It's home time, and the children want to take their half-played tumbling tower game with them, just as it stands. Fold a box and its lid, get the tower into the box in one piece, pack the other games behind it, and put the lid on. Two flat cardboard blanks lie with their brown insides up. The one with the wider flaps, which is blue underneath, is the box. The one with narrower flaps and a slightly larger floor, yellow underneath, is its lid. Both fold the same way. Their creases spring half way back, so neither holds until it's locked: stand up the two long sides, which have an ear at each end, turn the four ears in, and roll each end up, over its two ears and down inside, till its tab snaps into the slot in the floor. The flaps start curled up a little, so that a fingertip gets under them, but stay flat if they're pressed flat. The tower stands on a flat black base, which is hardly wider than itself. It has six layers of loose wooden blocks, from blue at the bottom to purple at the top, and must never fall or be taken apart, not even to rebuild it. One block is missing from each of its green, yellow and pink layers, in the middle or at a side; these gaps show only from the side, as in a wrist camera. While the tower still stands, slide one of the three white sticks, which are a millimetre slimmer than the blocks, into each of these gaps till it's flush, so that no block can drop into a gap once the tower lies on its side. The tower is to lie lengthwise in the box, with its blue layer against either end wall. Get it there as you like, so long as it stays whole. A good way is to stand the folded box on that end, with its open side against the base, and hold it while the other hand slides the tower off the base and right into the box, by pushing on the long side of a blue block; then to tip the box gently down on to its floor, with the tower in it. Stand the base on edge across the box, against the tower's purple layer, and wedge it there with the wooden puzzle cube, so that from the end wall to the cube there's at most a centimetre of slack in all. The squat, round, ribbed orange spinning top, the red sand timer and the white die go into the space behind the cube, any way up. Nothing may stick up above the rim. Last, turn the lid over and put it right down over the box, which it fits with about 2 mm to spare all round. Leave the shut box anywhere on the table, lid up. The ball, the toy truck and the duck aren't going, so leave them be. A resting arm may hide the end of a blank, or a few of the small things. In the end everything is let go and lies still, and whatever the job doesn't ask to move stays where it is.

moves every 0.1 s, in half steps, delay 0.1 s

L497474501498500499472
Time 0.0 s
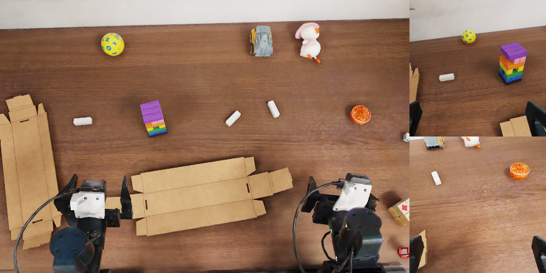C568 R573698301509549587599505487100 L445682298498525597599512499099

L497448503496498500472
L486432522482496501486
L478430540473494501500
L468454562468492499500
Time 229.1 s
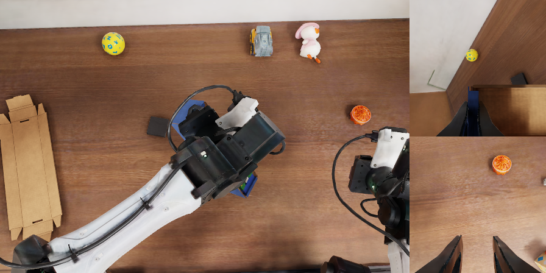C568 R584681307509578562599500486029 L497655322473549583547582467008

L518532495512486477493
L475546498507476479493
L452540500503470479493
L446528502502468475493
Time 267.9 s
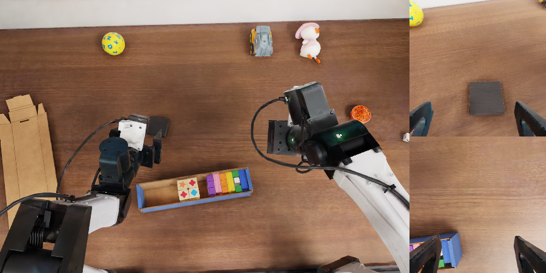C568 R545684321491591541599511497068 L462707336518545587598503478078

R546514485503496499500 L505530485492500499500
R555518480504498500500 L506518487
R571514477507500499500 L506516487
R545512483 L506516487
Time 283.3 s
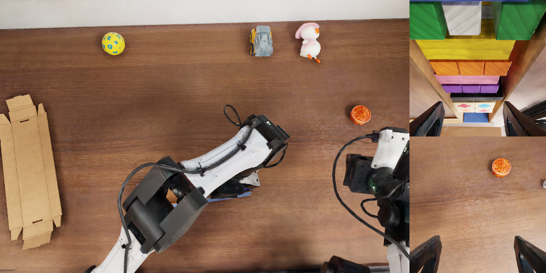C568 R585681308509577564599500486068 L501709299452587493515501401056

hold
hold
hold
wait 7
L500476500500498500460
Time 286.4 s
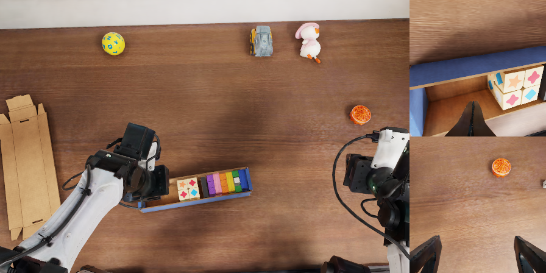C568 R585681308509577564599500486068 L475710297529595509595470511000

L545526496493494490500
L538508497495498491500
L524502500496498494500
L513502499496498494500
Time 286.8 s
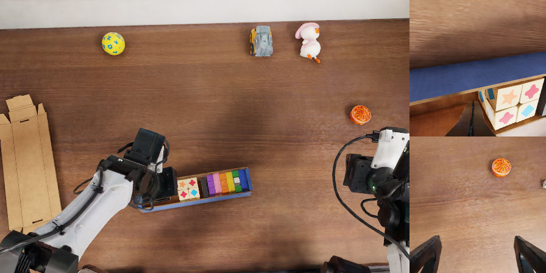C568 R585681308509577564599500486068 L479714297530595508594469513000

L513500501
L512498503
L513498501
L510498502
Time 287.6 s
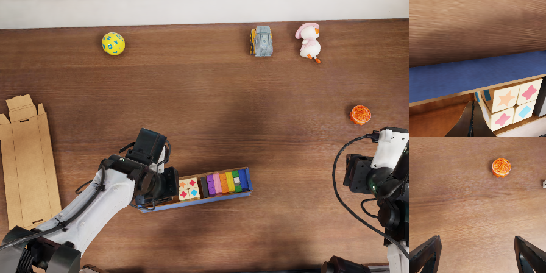C568 R585681308509577564599500486068 L481714296532594506593467514000

L500496504
L500498504
L500498504
L500498504
L500498504
L500496504
L501498503
L501498503
L501498503
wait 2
L505498502
L510498502
L512500503
L512502503
L513502501
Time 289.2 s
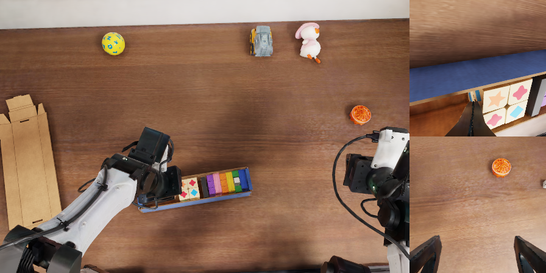C568 R585681308509577564599500486068 L483714297533594507593466513000

L513502501
L512502503
L512502503
L505502502
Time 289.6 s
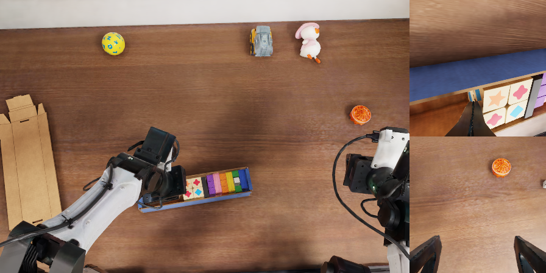C568 R585681308509577564599500486068 L485714297534594506593466513000

hold
hold
hold
hold
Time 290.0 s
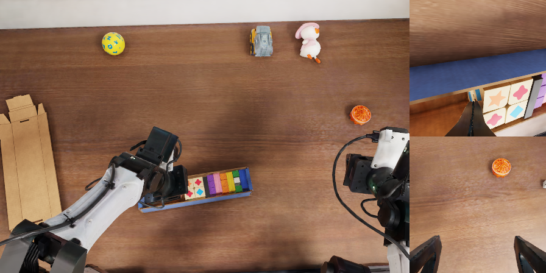C568 R585681308509577564599500486068 L486714297534594506593466513000

R512494523490506502512 L478486499
R525490546482510505512 L458470497
R535486568480512506506 L453448501503498503500
R540484577482514505500 L458430512509500500500
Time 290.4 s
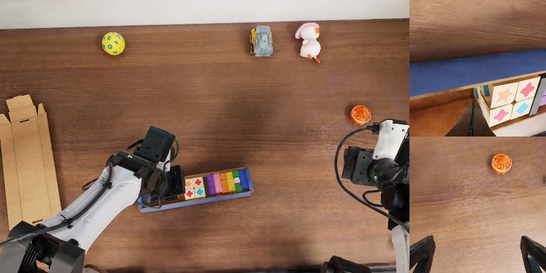C568 R586683312508582557599501485079 L483712296531595504593468516000

R542486578483514503500 L466422518513502499500
R531482553490512502500 L475444513511504500500
R531492549493512501500 L457468514512502503500
R533500554490512502500 L431488517510500507500
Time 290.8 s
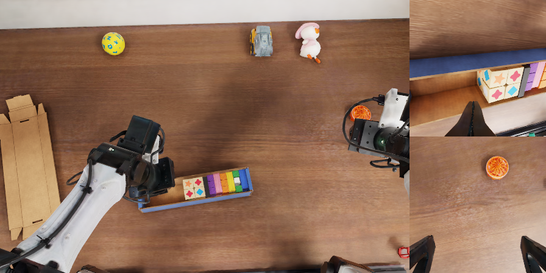C568 R591684323507588546598502480079 L479703299532595508593468516000

R540510568486512502500 L409492519511498509500
R532508551488512501500 L427492511511502509500
R533512550491512500500 L426492504510504511500
R533516554491512500500 L419494499510504513500
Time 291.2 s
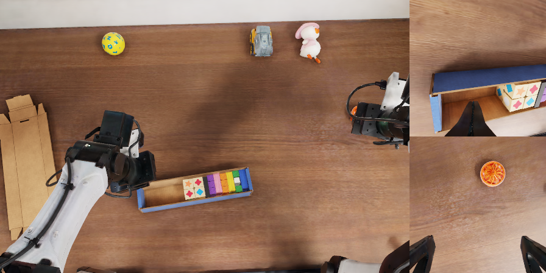C568 R596688331507592538597503477079 L467702303528595513594470519000

R538528563488512501500 L406496500510502513500
R530524546488510501500 L425496495508504512500
R530526542491510500500 L425498486505506513500
R531528544492510499500 L421498480505506513500
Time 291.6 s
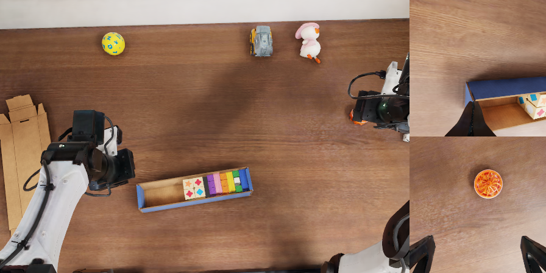C568 R600694339506595531596502473079 L455702305522596517594474520000

R532538551489510500500 L408500476504502515500
R526532540491510500500 L427500476503504512500
R524528530494510499500 L431504467501506512500
R523524528495508498500 L426504459499506513500
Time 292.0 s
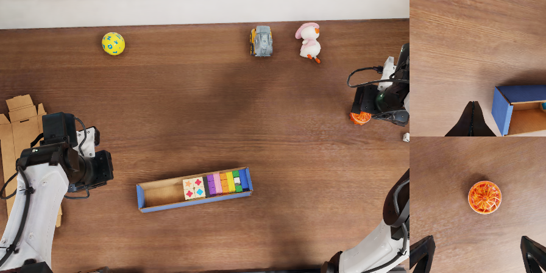C568 R603702345506597524595501470079 L442702304516597520595479522000

R524530530495508498500 L416506452498504514500
R520526524496508498500 L436506456497506512500
R515522515498506499500 L441508450495506511500
R513516515502506496500 L439508440495506511500
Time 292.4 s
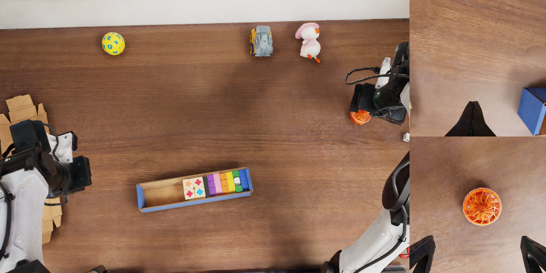C568 R604708348506598520595501468079 L429702301510597521596485524000

R511516514503504497500 L429510433495504511500
R508518506 L448510440493506510500
R504518500 L454512436491506509500
R504518495 L454512427492506508500
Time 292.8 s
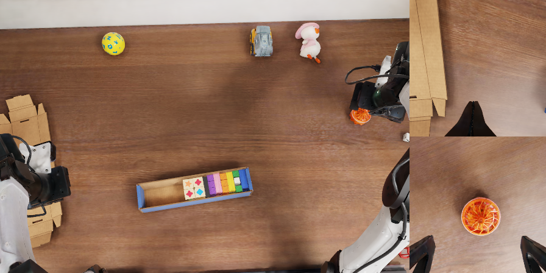C568 R606709350507597523595500468079 L417702295504598521596491526000

R503518493496504500500 L445512417490502509500
R503516493 L461510430490506507500
R503516493 L469510427490508507500
R504514495 L472510424491506505500
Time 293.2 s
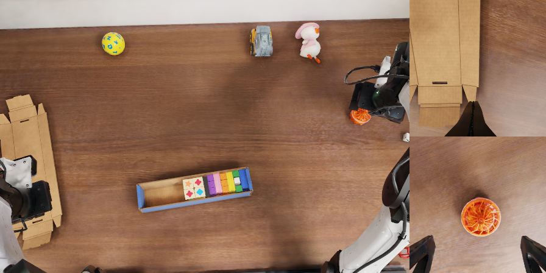C568 R606709350507597523595500468079 L407702287499598518596496529000

R504512495 L475510423489506504500
R503508497 L492510444491508500500
L500510450491508500500
L502510451494506499500
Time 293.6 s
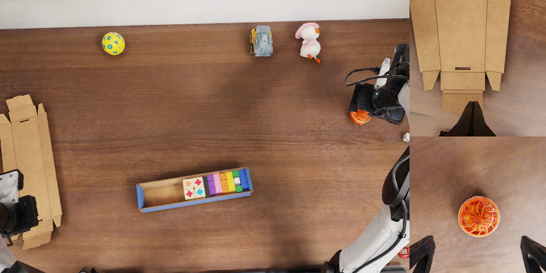C568 R606711350508597521594500467079 L401702279495599516596500529000

L501510448492502499500
L504510451492504499500
L508510458495504498500
L511510461495504498500
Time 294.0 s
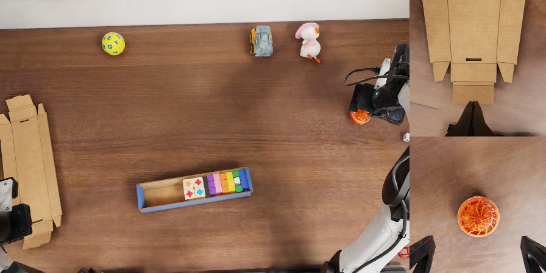C568 R606711350508597521594500466079 L398703275494599514596502529000

L512510464495502498500
L512508464495502498500
L512508464495502498500
L514508469495502498500
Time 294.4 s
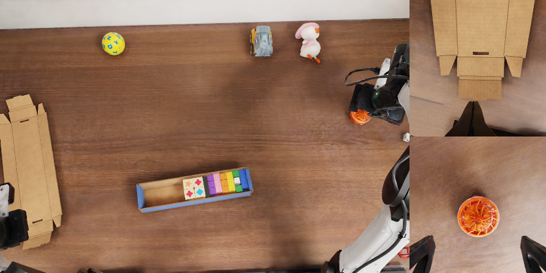C568 R606711350508597521594500466079 L396703272493599513596503529000

L518508473495504496500
L521508477495502496500
L521508478496502494500
L522510481
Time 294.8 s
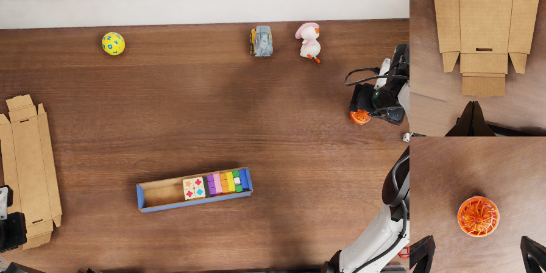C568 R606711350508597521594500466079 L396703270492599512596504529000

L520508480
L515506485
L508502492
L506502496
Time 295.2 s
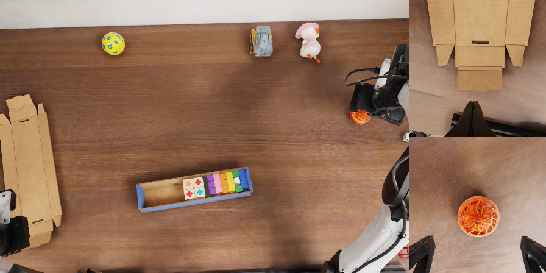C568 R606711350508597521594500466079 L398704268494599511596502528000

L503502499
hold
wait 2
R501518503500496500500
R503534508500494500500
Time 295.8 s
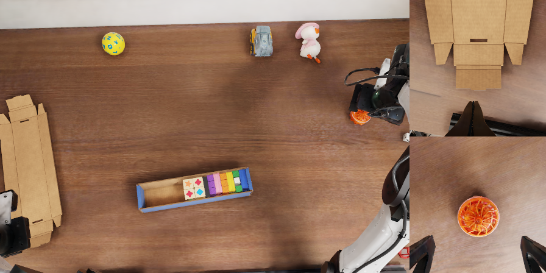C568 R606711350508597522594500466079 L398704268495599510596502528000

R501534503497494501500
R498536499497492501500
R498528504499492502500
R498528504499492502500
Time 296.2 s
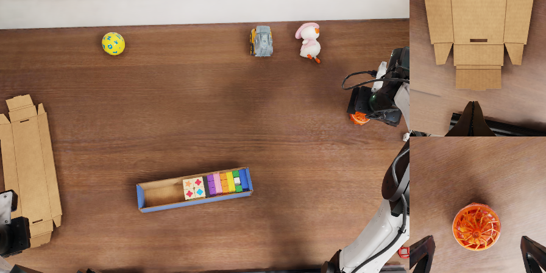C568 R607716351508597522595499468079 L398704268495599510596502528000

R499526502499494502500
R497520501
R497516503
R497516503
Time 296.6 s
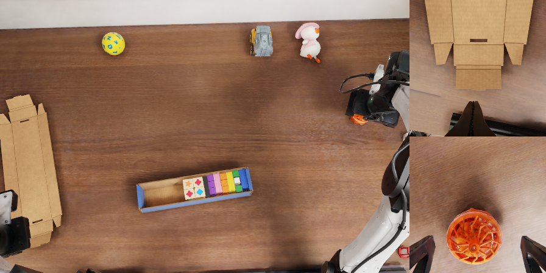C568 R608720352508597521595499469079 L398704268495599510596502528000

R497520503
R497520503
R496514500
R494508499
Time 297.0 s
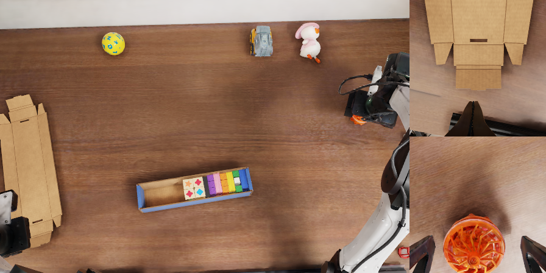C568 R608723352508597521595499469079 L398704268495599510596502528000

R496502500
R496502500
R496502500
R496502500
R496502500
R496502500
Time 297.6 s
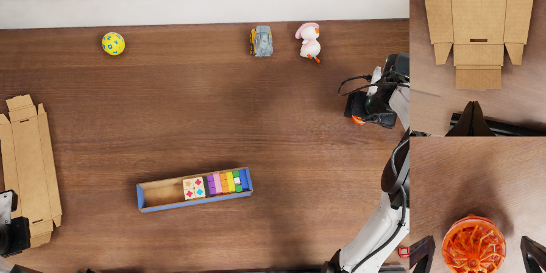C568 R608724352508597521595499470079 L398704268495599510596502528000

R496502500
R496500500
hold
R497500501500498500495
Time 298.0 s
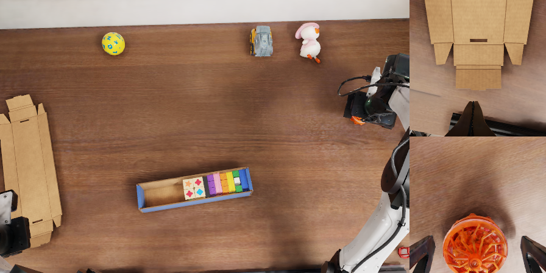C568 R608724352508597521595499470079 L398704268495599510596502528000

R497500501500498500495
R497500501500498500490
R497498501500500500490
R499500502500500500490
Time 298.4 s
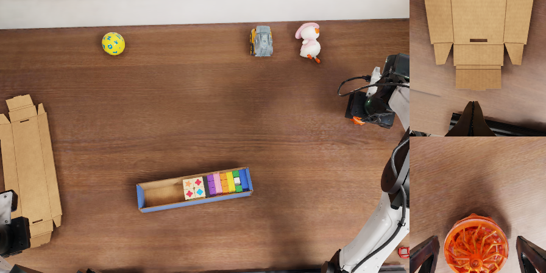C568 R608724352507597521596499471069 L398704268495599510596502528000

R499500502500500500490
R499500502500500500490
R499498502500500500490
R499498502500500500490
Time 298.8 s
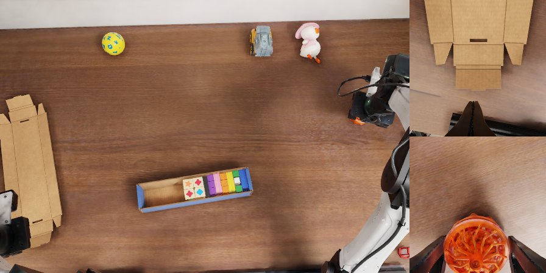C568 R608724352507597521596499471054 L398704268495599510596502528000

R499498502500500500490
R499498502500500500495
R499472502500500500495
R500446500500500500495
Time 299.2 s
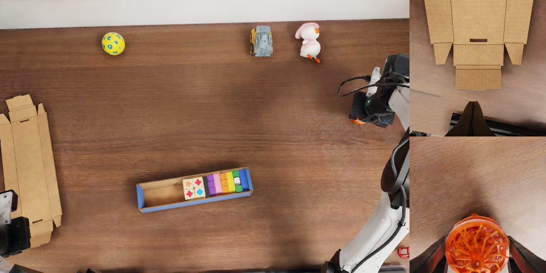C568 R607724352507598521596499471051 L398704268495599510596502528000

R475438513504498502505
R452432534509496500500
R430428545513494501500
R415428548514492502500
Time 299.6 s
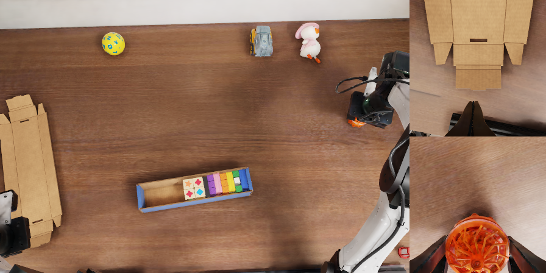C568 R601721351504599515596500474052 L398704268495599510596502528000

R413434542514494504500
R416436537514496504500
R440440532514500502500
R437440529514500502500
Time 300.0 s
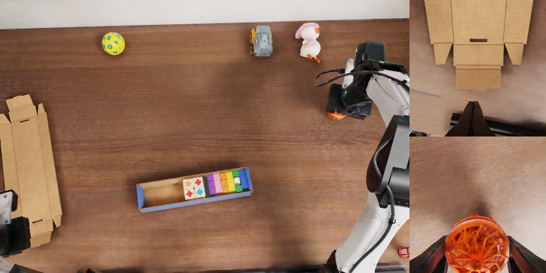C568 R587719355501599515598502479052 L398704268495599510596502528000

R430438526514500504500
R415436528514498504500
R431436528515498505500
R432436525515498505500
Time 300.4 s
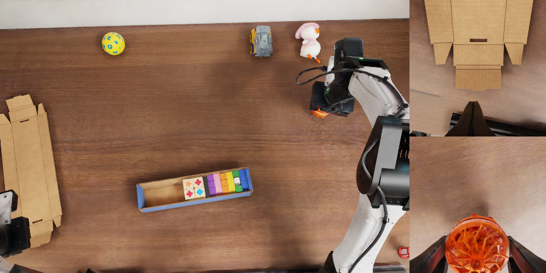C568 R577718355499599514598504481052 L398704268495599510596502528000

R428438518513498506500
R413436518513498506500
R428436518513498506500
R428438514513498506500
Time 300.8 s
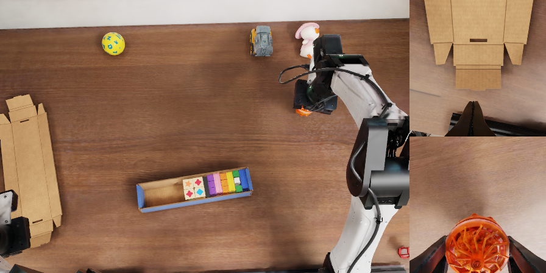C568 R564717355496599513599506485052 L398704268495599510596502528000

R427440511513500506500
R412440507513498506500
R428440510513498506500
R430438506512498508500
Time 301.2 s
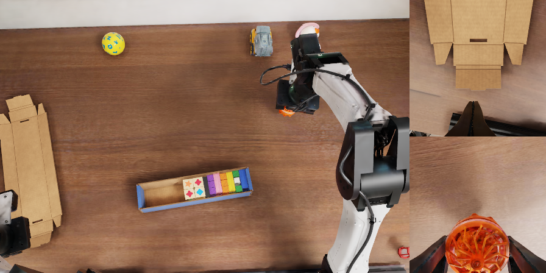C568 R554716354494599512599507488052 L398704268495599510596502528000

R429438503512500508500
R414438497510498507500
R428440501512498508500
R428440499512498508500
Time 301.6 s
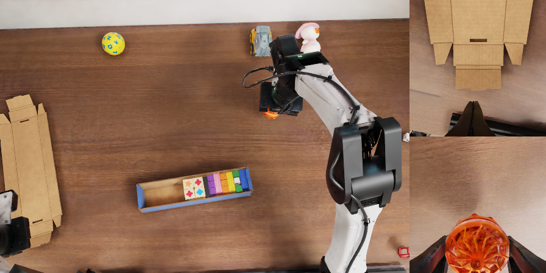C568 R541714351492599510599509492052 L398704268495599510596502528000

R427442492510500507500
R413438488509498509500
R426440494511498509500
R428442490511498509500
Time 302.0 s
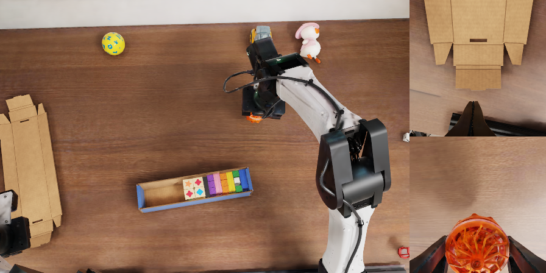C568 R531713348491599509599510494052 L398704268495599510596502528000

R429444484509498509500
R415440475508498508500
R429440484509498509500
R429442482509500509500
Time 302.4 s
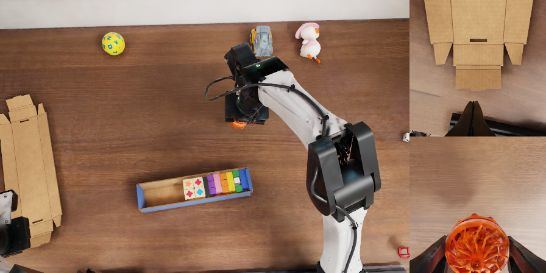C568 R520712343489599506599511498052 L398704268495599510596502528000

R430446475508500508500
R421444467507498510500
R434446477509498510500
R437446474507498510500
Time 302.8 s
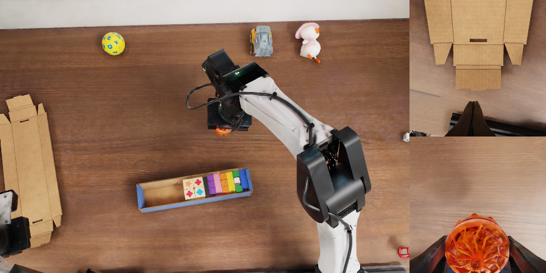C568 R510710337488599505599512501052 L398704268495599510596502528000

R436444467507498510500
R422444459507498510500
R436448467507498510500
R438446466507500510500
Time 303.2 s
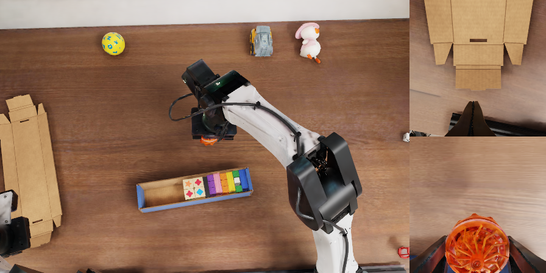C568 R500709330487599502599513504052 L398704268495599510596502528000

R441446461505500509500
R431446449505498509500
R442448463507498510500
R445448460507498510500
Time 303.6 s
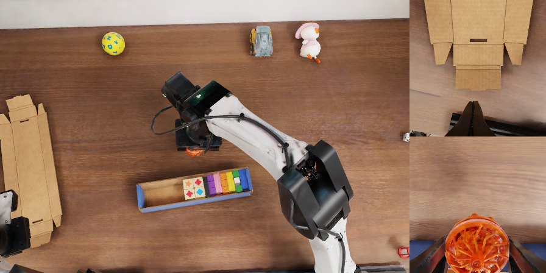C568 R491708322487599500599513507052 L398704268495599510596502528000

R446448454505500509500
R436446443504498511500
R445446456504498511500
R450448454504498511500
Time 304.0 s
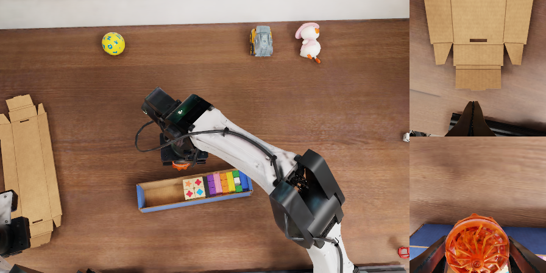C568 R484707313487599498599513510052 L398704268495599510596502528000

R452450450502500510500
R447450437502498510500
R454450451504498511500
R461452459504500511500
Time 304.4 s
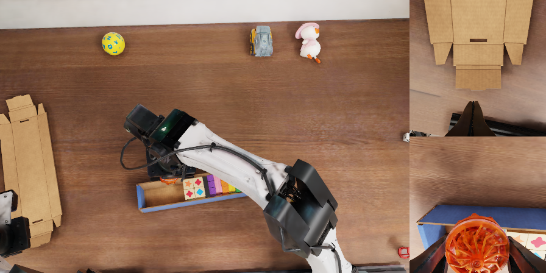C568 R477706304487599495598514513052 L398704268495599510596502528000

R467452466505502509500
R467452466505500509500
R468454468504500511500
R474456475505500509500
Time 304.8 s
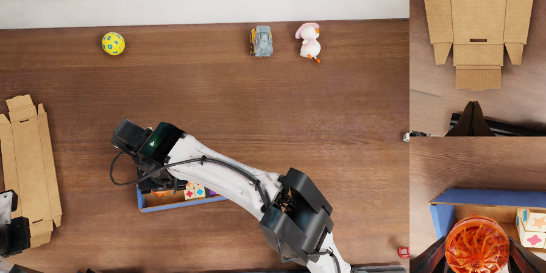C568 R473705297487599494598514514052 L398704268495599510596502528000

R482464487505502509500
R485470495507502510500
R487478499507502510500
R489484500505502509500
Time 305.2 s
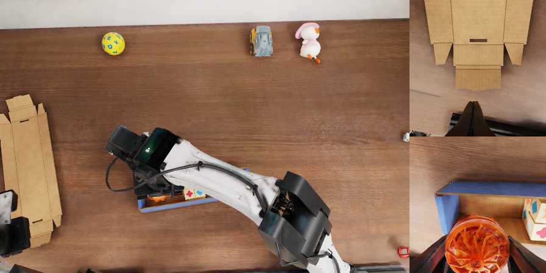C568 R472705295486599494598514514052 L398704268495599510596502528000

R495490496504500506500
R498490495
R498486495
R498482495
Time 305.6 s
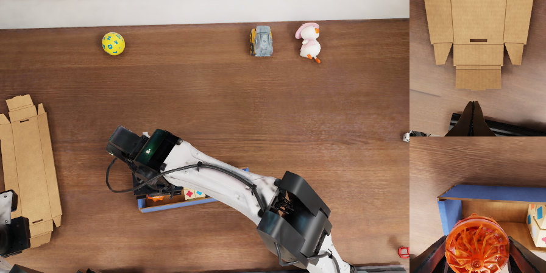C568 R471706295485599494598515514052 L398704268495599510596502528000

R495480496
R497480497
R497480497
R498480495
R497480497
R496482498
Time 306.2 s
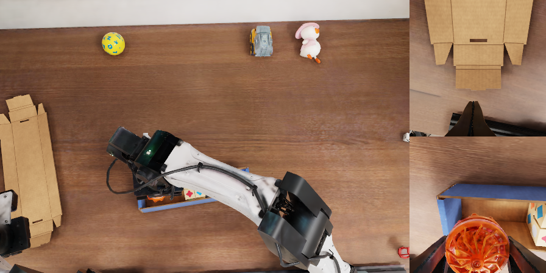C568 R471706295485599495598516514052 L398704268495599510596502528000

R497490501
R500498500
hold
hold
